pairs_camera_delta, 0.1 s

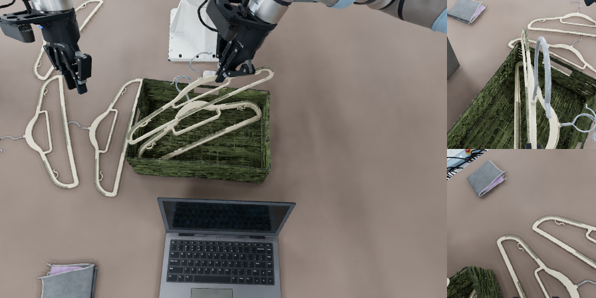R -356 -152 698, -5 79 62, -84 -36 40, 36. L -8 -169 671, -46 53 71, -46 -83 32, 5. Camera 824, 5 -42 -91

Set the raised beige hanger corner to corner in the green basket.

R: position x=-112 y=+28 z=+57 rotation rx=+12.5 ry=+12.6 rz=+16.0 grip=-1 | L: position x=+0 y=+4 z=+8 rotation rx=-1.1 ry=+1.3 rz=-0.6 grip=-5
